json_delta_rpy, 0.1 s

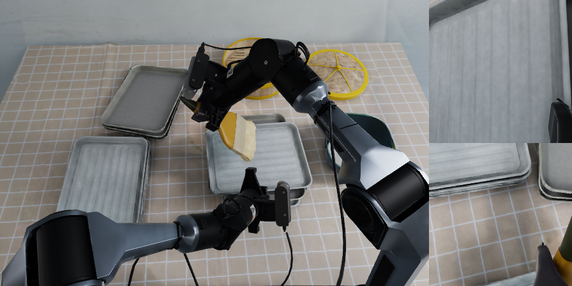R 371 24 222, 12 58 -81, 98 -18 2, 29. L 244 -125 65, 56 -46 -69, -79 -5 -61, 6. Camera -3 -2 727, 50 -1 -86, -2 -100 0

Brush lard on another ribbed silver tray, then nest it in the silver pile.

{"right": {"position": {"x": -1.7, "y": 15.6, "z": -6.5}, "rotation": {"roll": -0.1, "pitch": 0.3, "yaw": 1.0}, "grip": 0.00}, "left": {"grip": 0.00}}
